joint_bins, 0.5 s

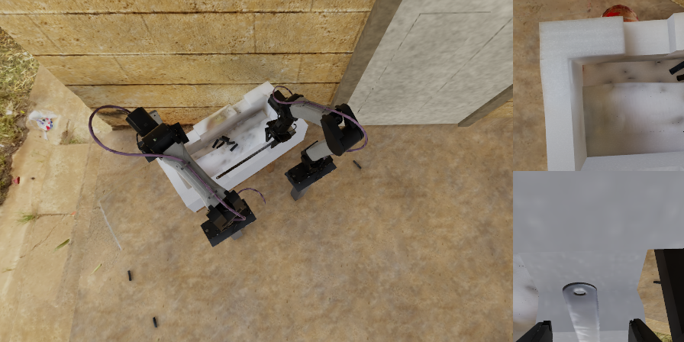R joints 5 74 36 -51 -28 93, 172 -115 520, -3 47 -88, -100 -4 1, 32. L joints 12 75 91 -79 7 12, 276 251 759, 47 -1 -88, -2 -100 1, 90. Camera -211 201 1585, 27 -17 -95, -54 -84 0

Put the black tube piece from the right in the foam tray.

69 136 171 63 149 59 137 128 128 128 128 128 128 255
